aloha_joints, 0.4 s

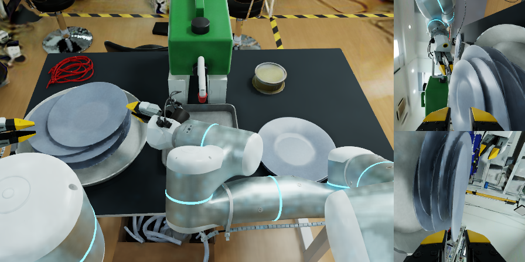R joints -19 50 -78 115 -14 135 -130, 706 200 141, 50 82 -29, -4 35 94, 24. L joints 90 104 43 94 4 17 129, 637 467 146, 39 -90 -22, -14 18 -97, 24. Camera 57 38 845, 63 -2 -78, -2 -100 1
[1.577, 1.814, 0.752, 1.645, 0.064, 0.295, 2.250, 0.17, -0.331, 0.878, -1.362, 2.010, -0.252, 2.356, -2.265, 0.17]

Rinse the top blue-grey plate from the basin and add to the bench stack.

[1.577, 1.814, 0.752, 1.645, 0.063, 0.295, 2.250, 0.17, -0.291, 0.864, -1.380, 1.963, -0.241, 2.344, -2.272, 0.17]
